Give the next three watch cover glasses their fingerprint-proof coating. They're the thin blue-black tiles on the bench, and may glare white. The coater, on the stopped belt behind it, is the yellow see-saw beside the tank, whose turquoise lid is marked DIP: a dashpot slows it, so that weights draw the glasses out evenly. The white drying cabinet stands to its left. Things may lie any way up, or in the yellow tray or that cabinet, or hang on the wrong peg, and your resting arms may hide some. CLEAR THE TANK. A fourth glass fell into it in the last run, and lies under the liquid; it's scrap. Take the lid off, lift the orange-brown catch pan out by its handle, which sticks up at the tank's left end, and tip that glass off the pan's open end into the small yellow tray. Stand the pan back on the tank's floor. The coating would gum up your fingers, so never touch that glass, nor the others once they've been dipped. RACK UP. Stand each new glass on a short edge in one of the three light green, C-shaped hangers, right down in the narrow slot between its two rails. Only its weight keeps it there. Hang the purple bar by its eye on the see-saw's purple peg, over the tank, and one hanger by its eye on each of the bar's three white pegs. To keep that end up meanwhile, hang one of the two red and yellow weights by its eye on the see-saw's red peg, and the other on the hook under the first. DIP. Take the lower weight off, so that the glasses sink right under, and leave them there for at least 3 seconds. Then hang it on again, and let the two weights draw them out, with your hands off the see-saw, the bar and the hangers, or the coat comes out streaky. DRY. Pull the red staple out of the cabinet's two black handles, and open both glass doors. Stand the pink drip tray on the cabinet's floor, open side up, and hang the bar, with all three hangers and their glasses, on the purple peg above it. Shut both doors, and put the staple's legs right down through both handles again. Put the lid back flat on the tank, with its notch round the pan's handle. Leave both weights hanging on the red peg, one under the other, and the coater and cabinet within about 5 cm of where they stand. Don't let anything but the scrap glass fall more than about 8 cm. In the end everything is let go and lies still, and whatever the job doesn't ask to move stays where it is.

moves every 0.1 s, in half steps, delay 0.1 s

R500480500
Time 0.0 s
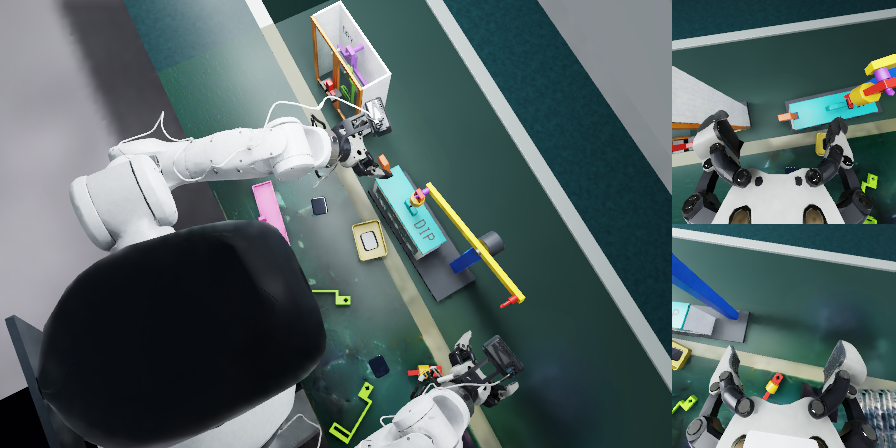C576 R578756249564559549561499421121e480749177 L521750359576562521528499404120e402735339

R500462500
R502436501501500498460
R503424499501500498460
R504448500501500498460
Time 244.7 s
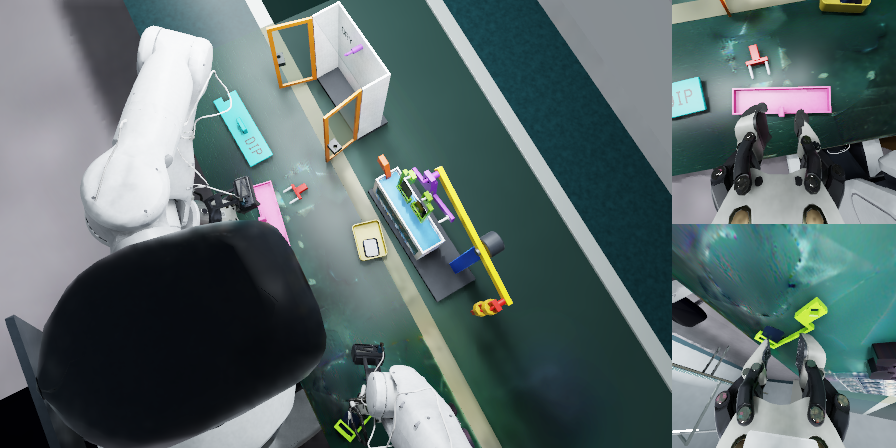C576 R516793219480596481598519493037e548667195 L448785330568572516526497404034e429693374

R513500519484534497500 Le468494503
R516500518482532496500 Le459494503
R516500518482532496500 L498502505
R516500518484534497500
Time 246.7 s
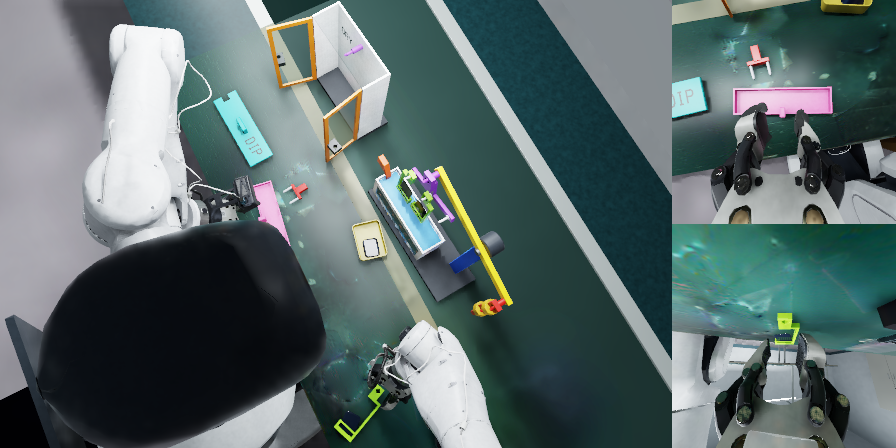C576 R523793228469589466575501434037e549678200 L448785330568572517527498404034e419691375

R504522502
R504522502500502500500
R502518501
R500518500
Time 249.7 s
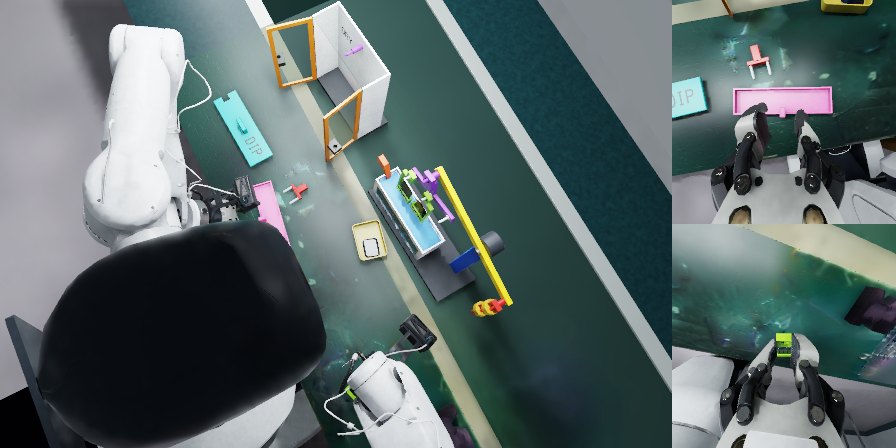C576 R526773245514598514568500427019e545670176 L448785330568572517527498404034e419691375

R514462561515504481490e506452564
R514462561514504480490e503456565
R514462561515504481490
R515462564515504481490
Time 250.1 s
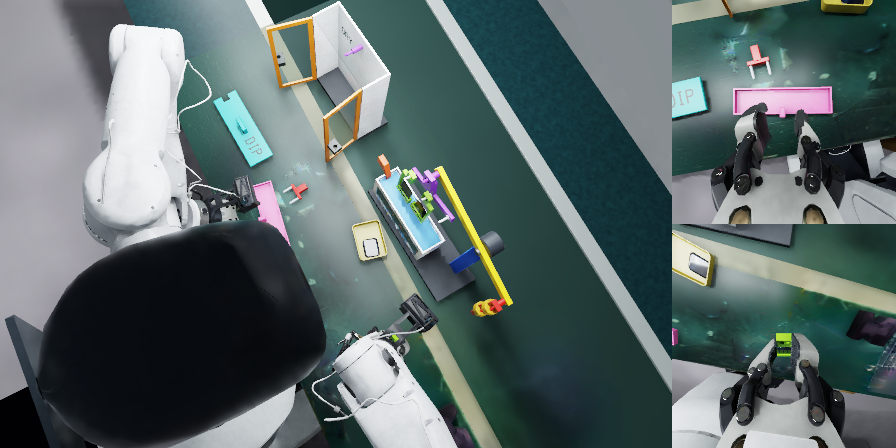C576 R529766258528593524565500424019e547663188 L448785330568572517527498404034e419691375

R517456574519506478490e498476567
R519448588521506472490
R517450583519506473490
R510462570515506481490e487482571
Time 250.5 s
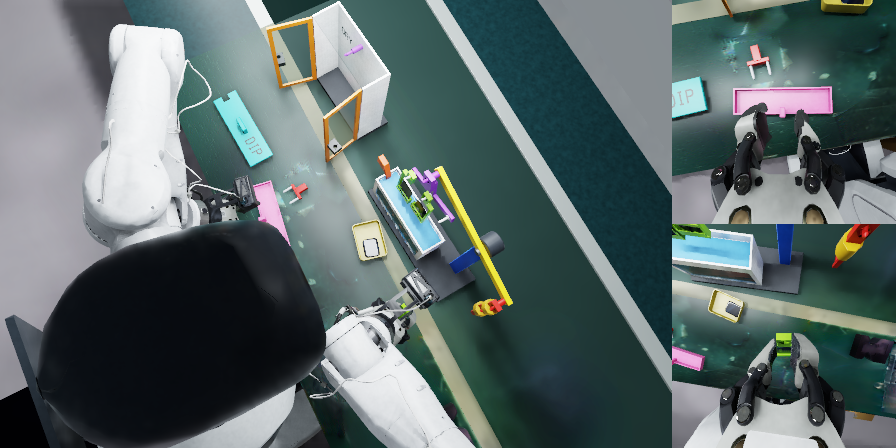C576 R533756273546582535560500420019e546660200 L448785330568572517527498404034e419691375

R509466561515504482490e481470570
R517460565514504478490
R517462563514506478490
R512462565514506480490e464466574
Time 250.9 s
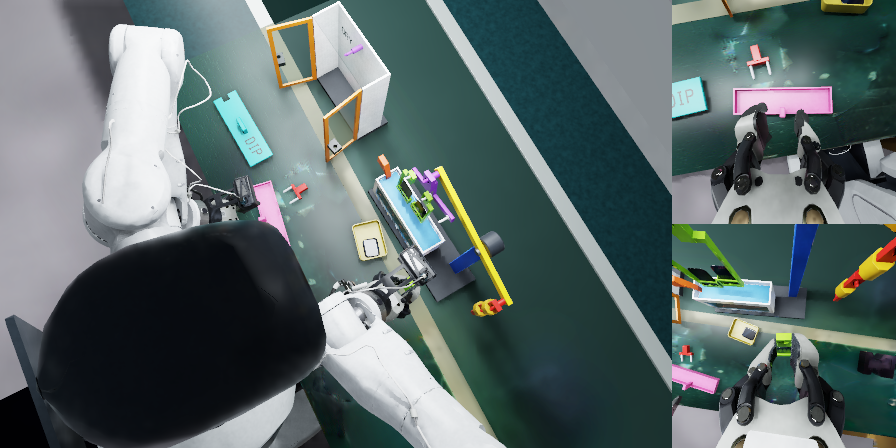C576 R536749286558571540557500418019e543657214 L448785330568572517527498404034e419691375

R512458574515506476490e449458587
R523442590519506467490
R524458568513506477490
R518478543507504490490e463472538
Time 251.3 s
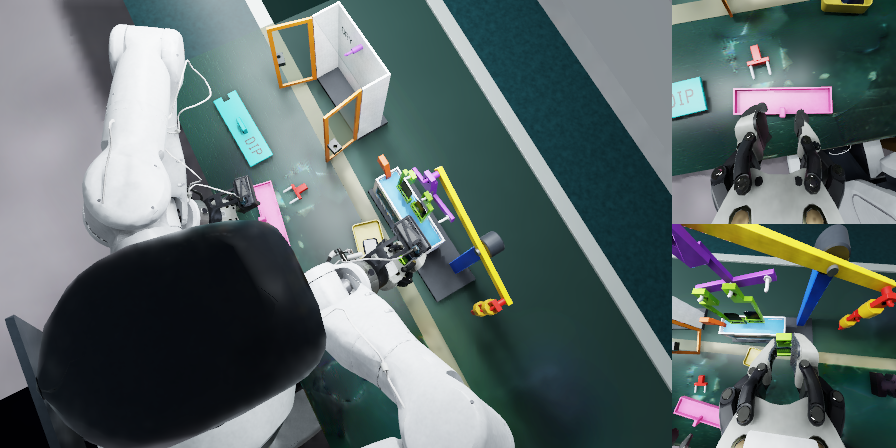C576 R540740301571554544553500415019e535652229 L448785330568572517527498404034e419691375

R517488525504502495490e462464531
R517486521503500493490
R517488516502502495490
R511492514502500496490e477484516
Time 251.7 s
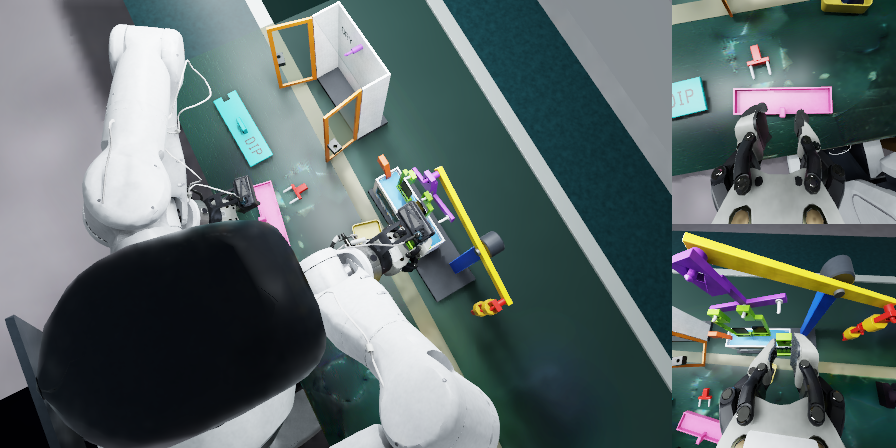C576 R543738307574550545551501414019e529648235 L448785330568572517527498404034e419691375

R509494513502500496490e475482515
R509490513
R510492511502502496490
R508494510
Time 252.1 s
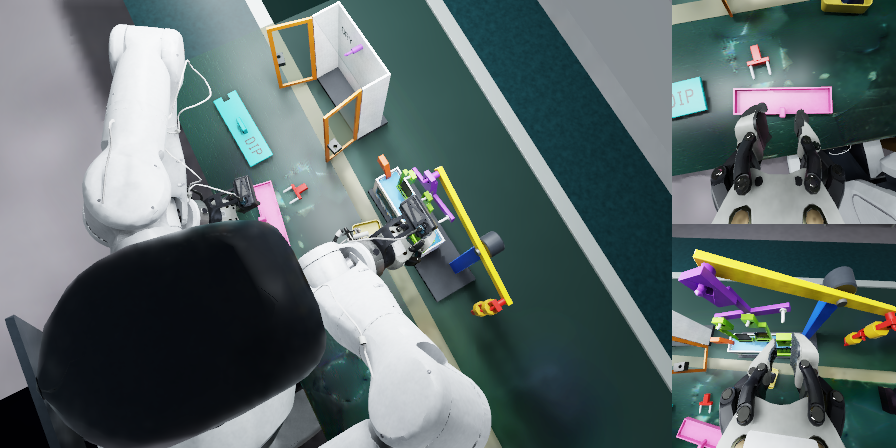C576 R544736309575548545551501414019e526646237 L448785330568572517527498404034e419691375

R504498506
hold
hold
hold
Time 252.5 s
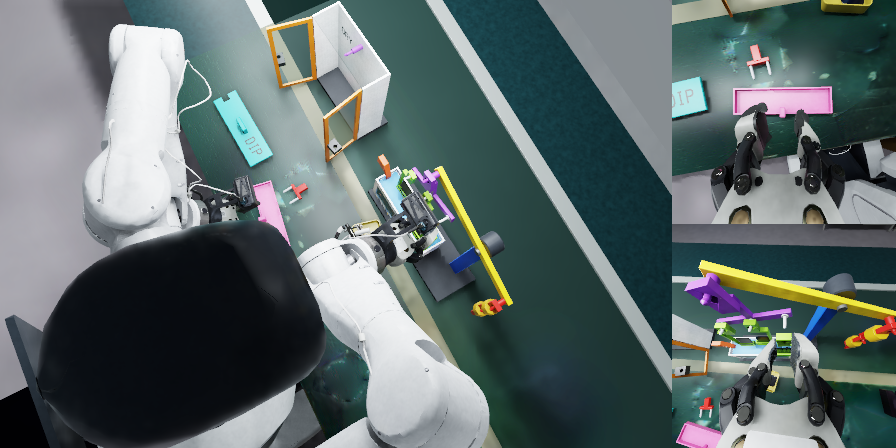C576 R545735310576547545551501414019e526646237 L448785330568572517527498404034e419691375

R506504501
R512506503
R513508506501502503490
R511506505
R511502505
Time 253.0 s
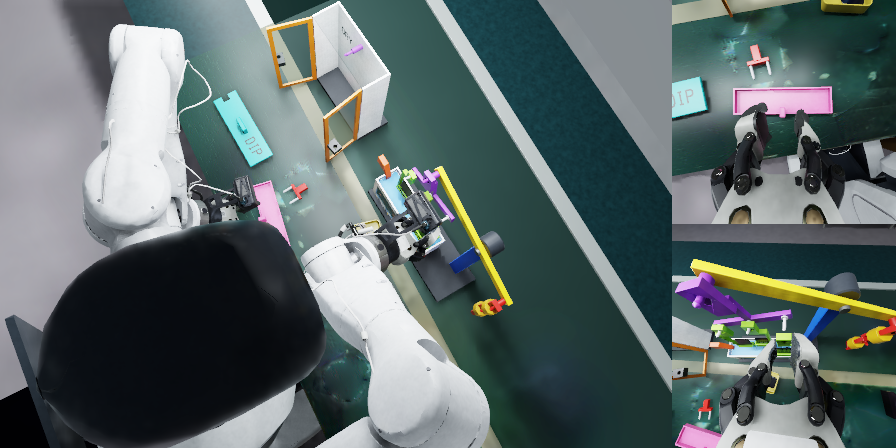C576 R547737311576548545550501414019e526647237 L448785330568572517527498404034e419691375

R513500506
R515500507
R513500506
R513500506
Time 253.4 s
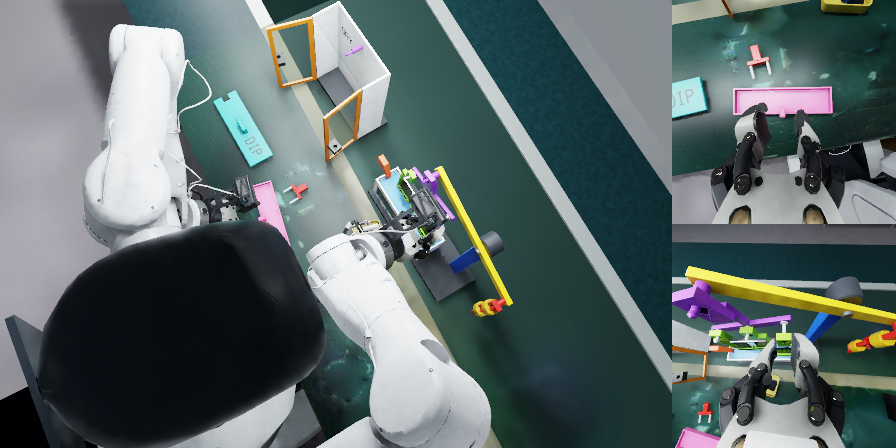C576 R549737313576548545550501414019e527648237 L448785330568572517527498404034e419691375

R515500507
R515500505
R515500505
R511500505e494494504
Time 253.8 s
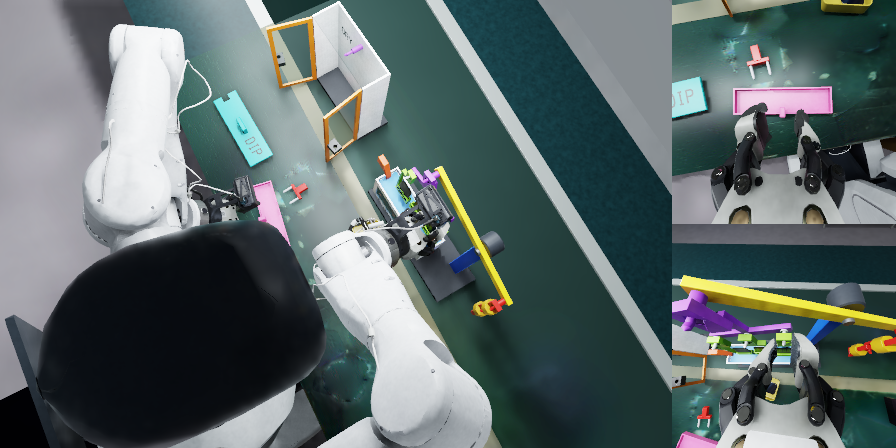C576 R551737314576548545550501414019e527648237 L448785330568572517527498404034e419691375

R505500502e491494505
R502502501
R503504499
R501504498
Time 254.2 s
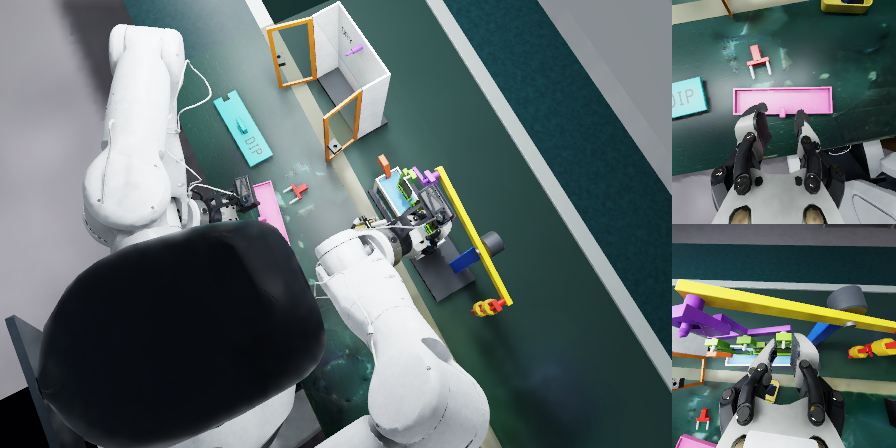C576 R552737314576548545550501414019e526648238 L448785330568572517527498404034e419691375

R499508502
R498512505
R497514507
R498510505
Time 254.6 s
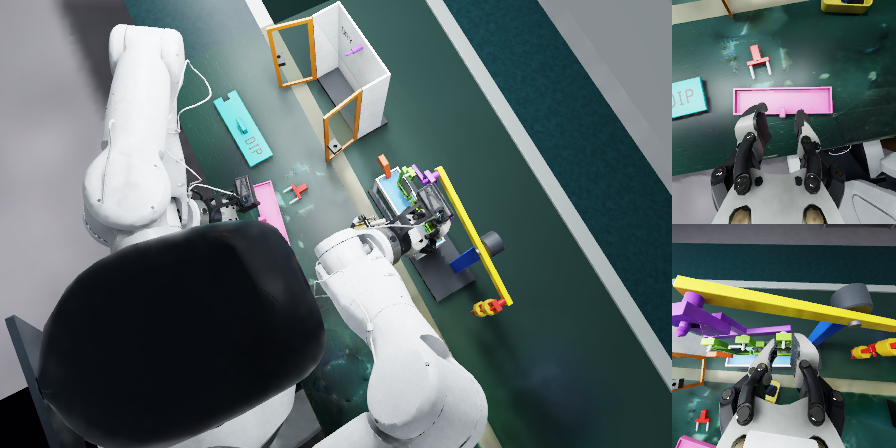C576 R552739315576547545550501414019e526649239 L448785330568572517527498404034e419691375

R496510505
R496510505
R495512506
R498510505
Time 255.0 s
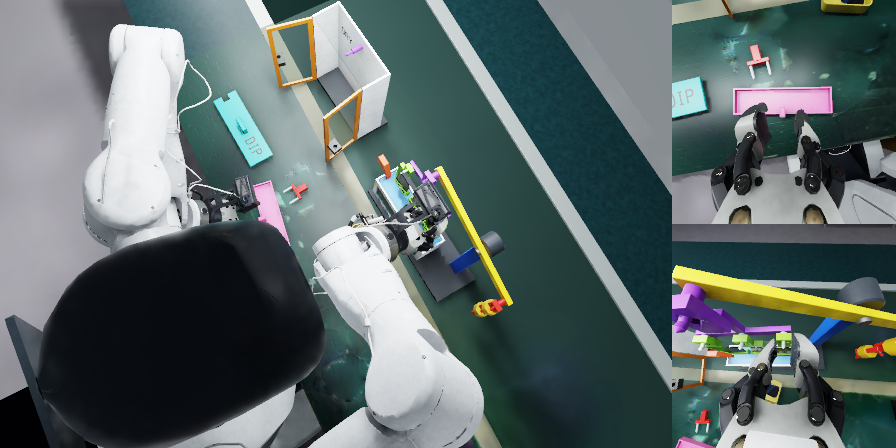C576 R551740317576547545550501414019e526650241 L448785330568572517527498404034e419691375

R499506502
Re508508497
Re509506495
hold
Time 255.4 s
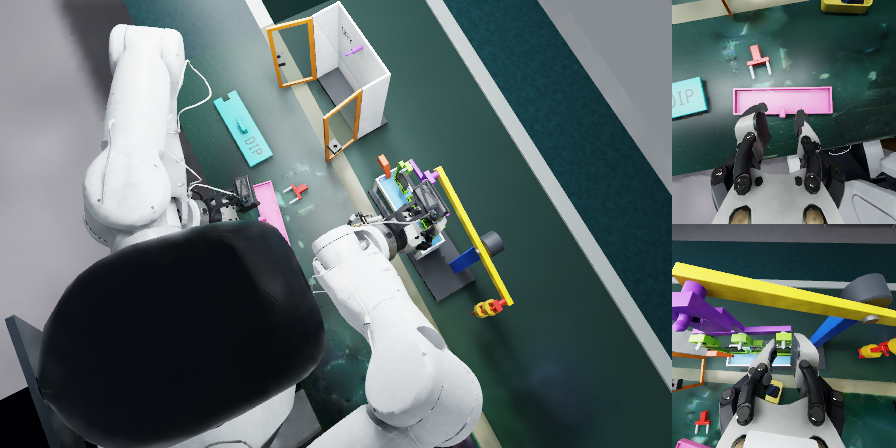C576 R551741317576548545550501414019e526652241 L448785330568572517527498404034e419691375

hold
hold
hold
R500500500500500500518
R500500500500500500518
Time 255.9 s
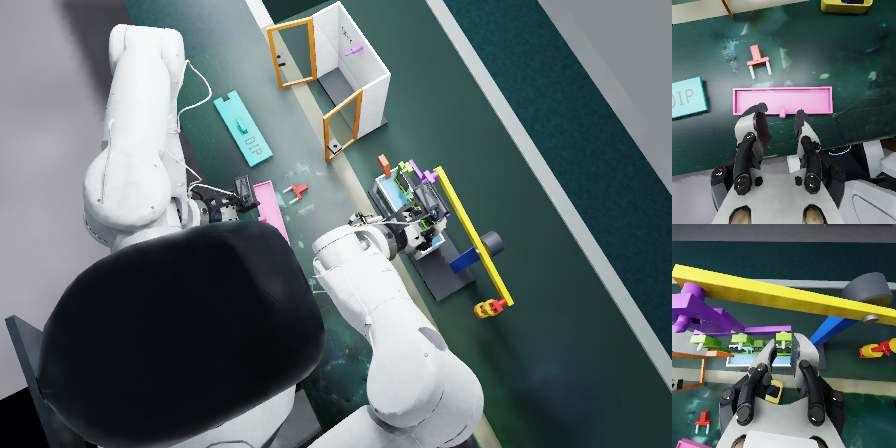C576 R551742317576548545550501413020e526652241 L448785330568572517527498404034e419691375

R500500500500500500515
hold
hold
hold
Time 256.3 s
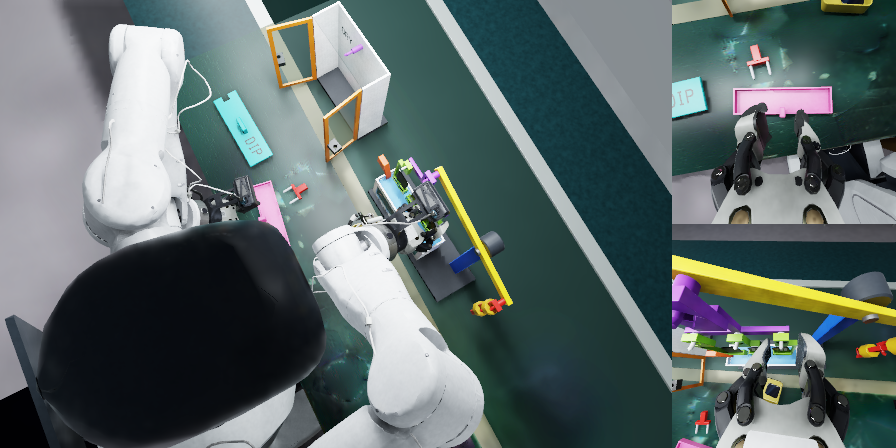C576 R551742317576548544550501413036e526652241 L448785330568572517527498404034e419691375

hold
R475498487
R450498470
R454530477500496500516
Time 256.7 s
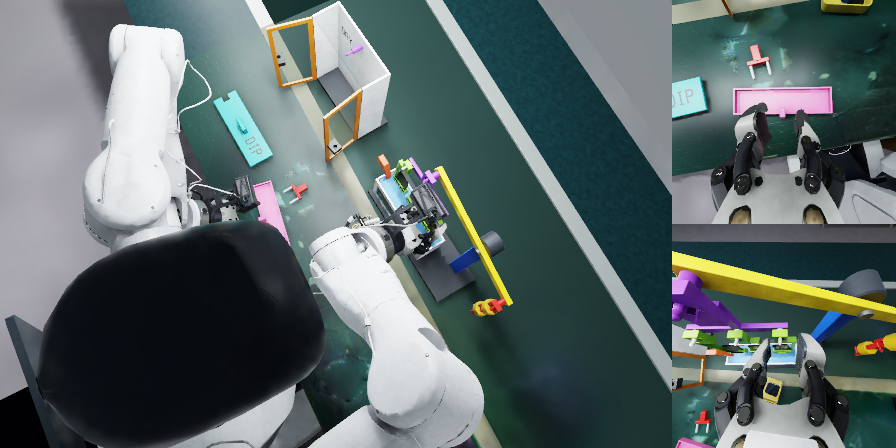C576 R548741315576547544549501413036e527653241 L448785330568572517527498404034e419691375

R476558491500492500516
R488570492498494499510e514558513
R497558497e516556507
R500550500499498502500
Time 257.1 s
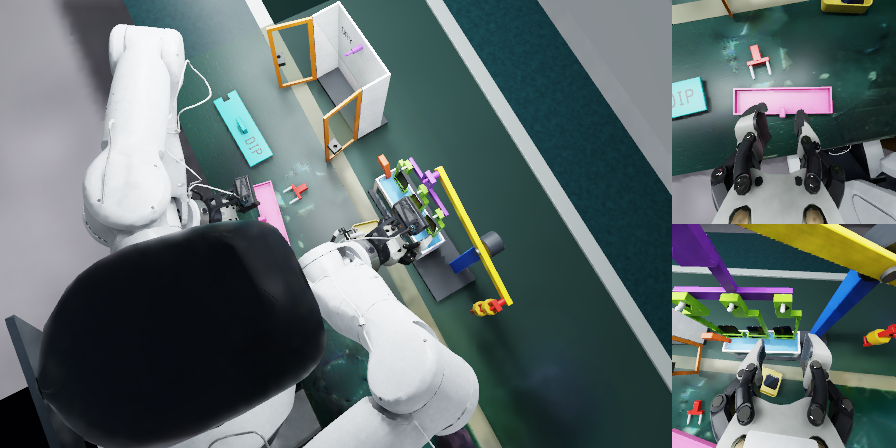C576 R543751313575546547553501415051e527659244 L448785330568572517527498404034e419691375

R506538501500496500500
R504532500
R503528499e511530496
R501522503e513530495
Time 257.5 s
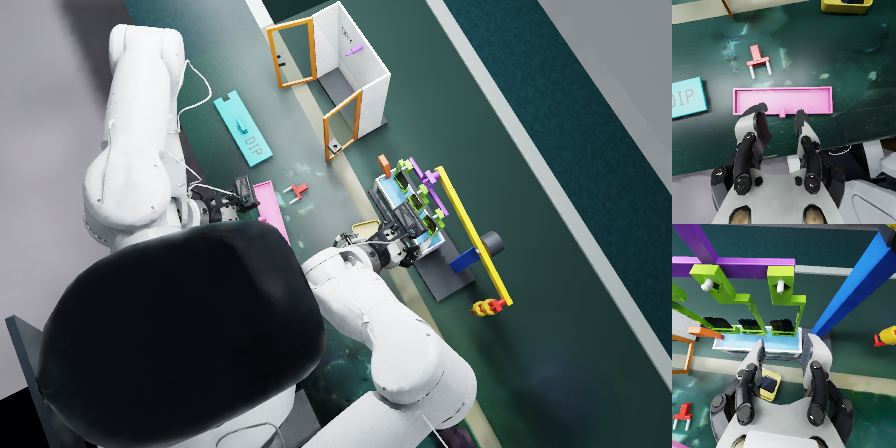C576 R544758313574546549555501416051e529665245 L448785330568572517527498404034e419691375

R502518501
R502514501500498500500
R502514501
R503518499
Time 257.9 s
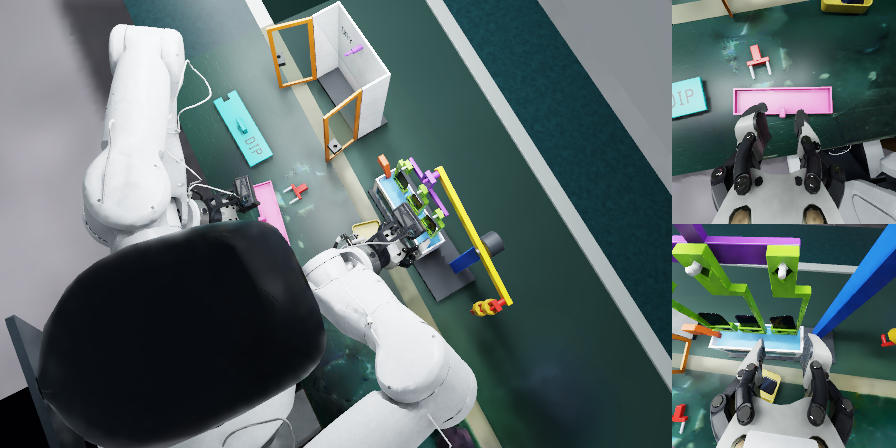C576 R544761314574546549555501417051e530669244 L448785330568572517527498404034e419691375

R500514500e507518494
R500506500e507512494
hold
hold
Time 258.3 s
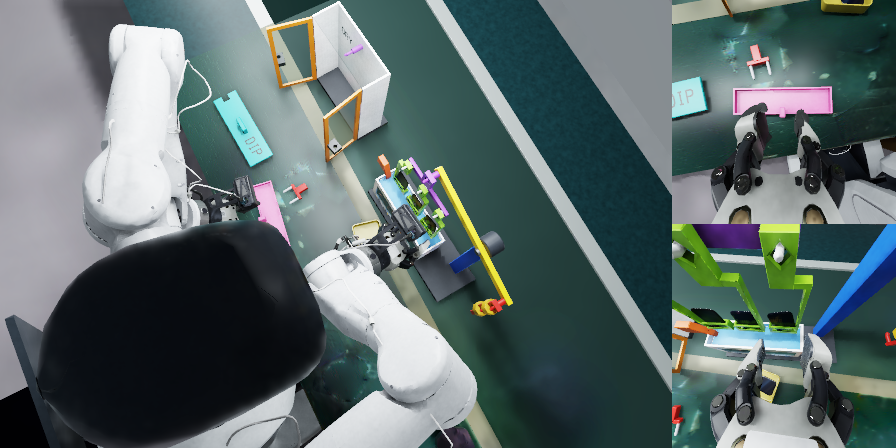C576 R544763314573547549556501417051e531672244 L448785330568572517527498404034e419691375

hold
R514496508
R524494515
R523492513
R518496508
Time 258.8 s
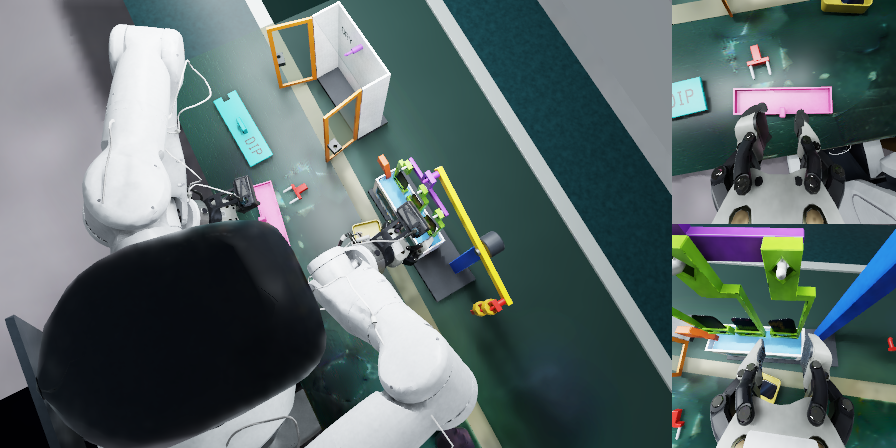C576 R547763316573547550556501417051e531671243 L448785330568572517527498404034e419691375

R517498506
R514498504
R512500503e507508494
R513500506e507510494
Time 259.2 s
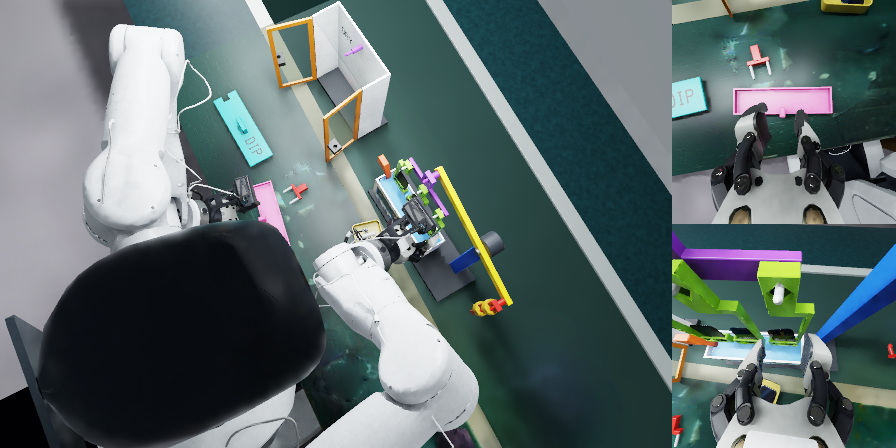C576 R550762317573546550556501417052e531671243 L448785330568572517527498404034e419691375

R509502504
R508502506
R510502507
R511500505
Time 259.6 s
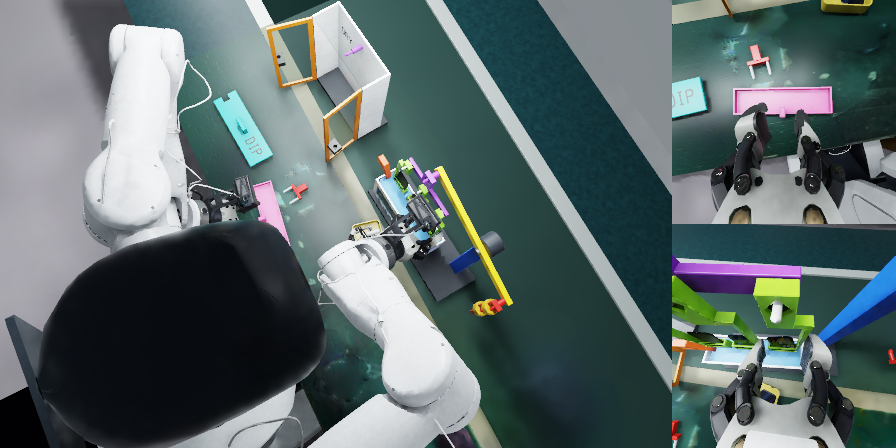C576 R552762318573546550555501417052e532672242 L448785330568572517527498404034e419691375

R506502501
hold
R500502500500502500495
R500500500500502500495
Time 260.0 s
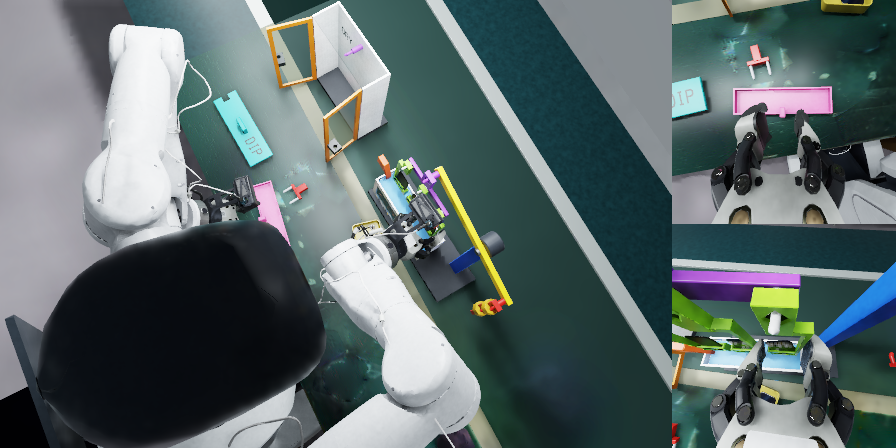C576 R553762319574546549555501417051e532672242 L448785330568572517527498404034e419691375

R498500499500500500492
R498500499500500500492
R500500500500500500494
hold
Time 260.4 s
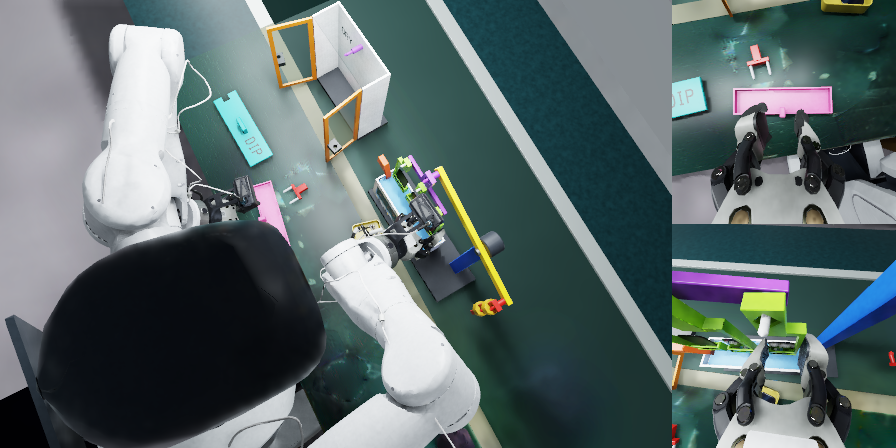C576 R553762319574546549555501416042e532672242 L448785330568572517527498404034e419691375

hold
hold
hold
hold
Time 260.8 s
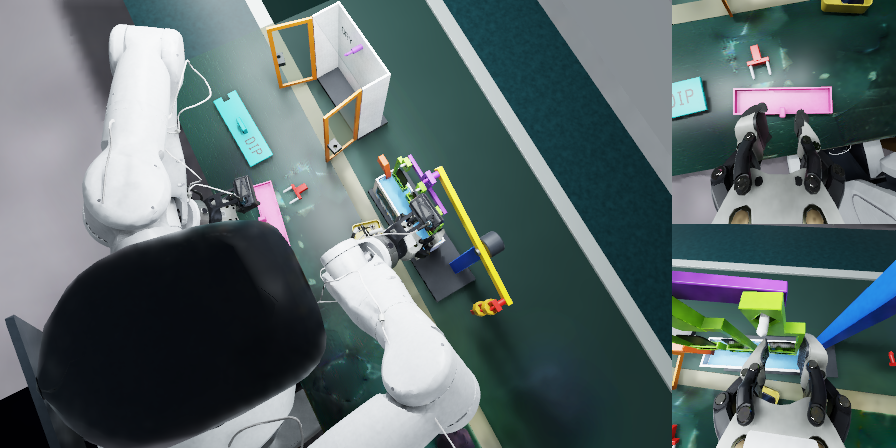C576 R553762319574546549555501416041e532672242 L448785330568572517527498404034e419691375

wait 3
R500500500500500500505
R500500500500500500505
hold
hold
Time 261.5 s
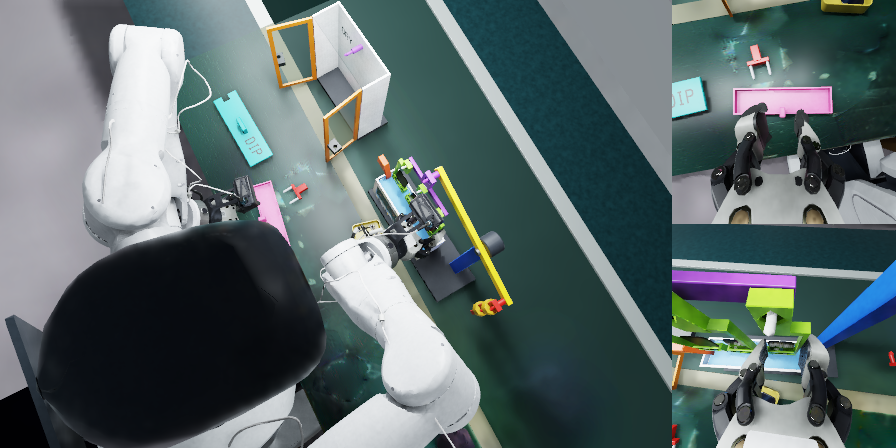C576 R553762319574546549555501416045e532672242 L448785330568572517527498404034e419691375

hold
hold
R491500496
R484500491
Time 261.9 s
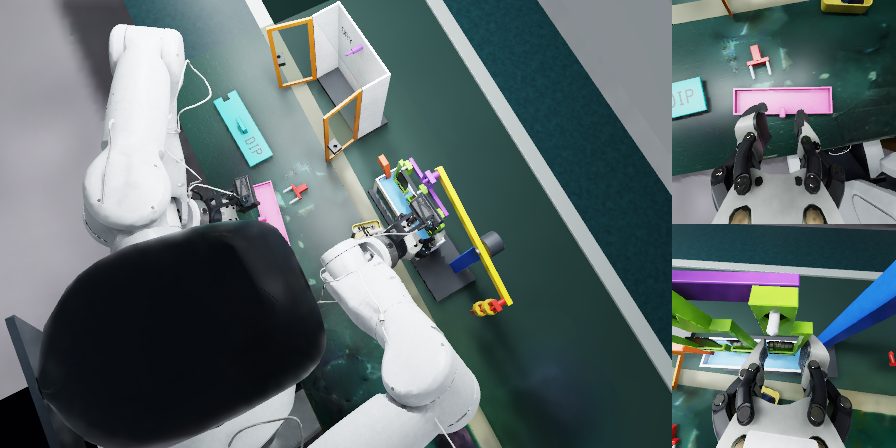C576 R553762318574546549555501416045e532672242 L448785330568572517527498404034e419691375

R479502488
R479502488
R480502486
R482502487
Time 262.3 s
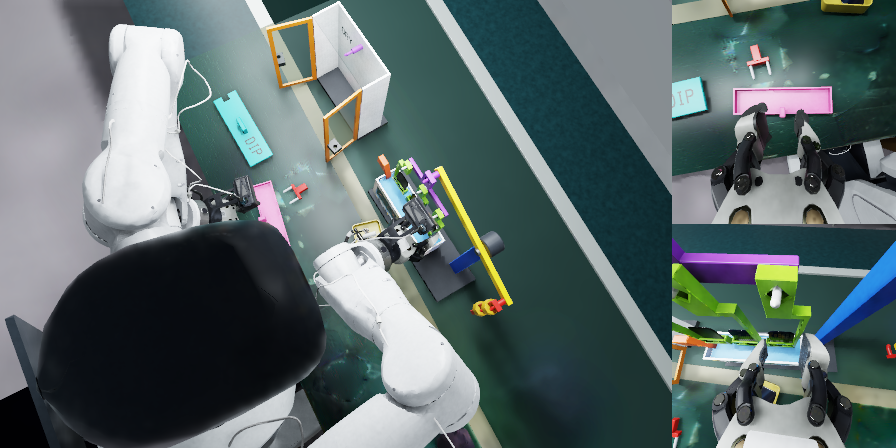C576 R549762316574546549555501416045e532672242 L448785330568572517527498404034e419691375

R483502488
R487502490
R487502490
R487500490
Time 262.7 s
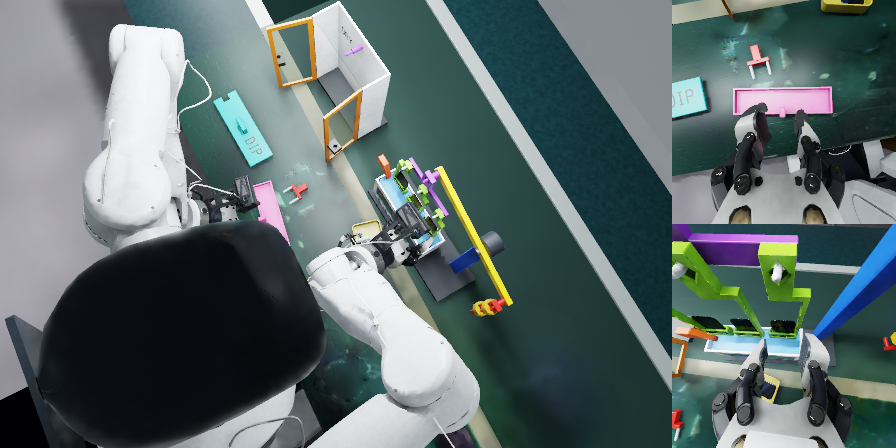C576 R546762314574546549555501417045e532672242 L448785330568572517527498404034e419691375

R487500490
R494500495
hold
hold
